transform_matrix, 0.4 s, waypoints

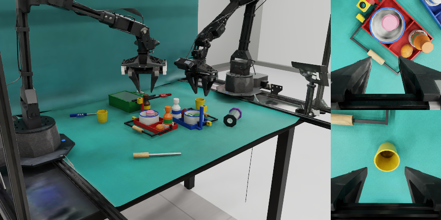R 6 -221 77, 0 0 -100, 100 1 0, 53. L -13 79 152, 13 -15 -98, -70 -72 1, 36. Camera -876 703 463, 72 -60 -35, -64 -77 0
right matrix: -0.005 1.000 -0.004 0.006 1.000 0.005 -0.004 -0.221 -0.004 -0.004 -1.000 0.077; gripper: 0.053
left matrix: 0.706 -0.696 0.131 -0.013 -0.681 -0.717 -0.147 0.079 0.196 0.015 -0.980 0.152; gripper: 0.036

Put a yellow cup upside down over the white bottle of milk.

right matrix: -0.006 1.000 0.000 0.006 1.000 0.006 -0.005 -0.220 -0.005 0.000 -1.000 0.043; gripper: 0.054
left matrix: 0.705 -0.698 0.129 -0.013 -0.682 -0.716 -0.147 0.079 0.195 0.016 -0.981 0.152
